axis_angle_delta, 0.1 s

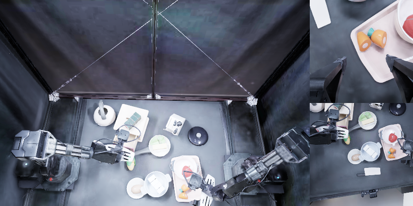R -111 -197 79, 1 49 -87, 91 -36 -20, 67. L 91 152 56, 38 -8 -92, 26 96 2, 37. Camera -220 1 1242, 45 -1 -89, 2 -100 2

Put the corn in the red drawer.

right position: 0.0 0.0 0.0; rotation: 0.24 0.78 -0.59 0.1
left position: -0.8 -0.3 2.7; rotation: -0.27 -0.84 0.48 2.2; gripper: 3.8
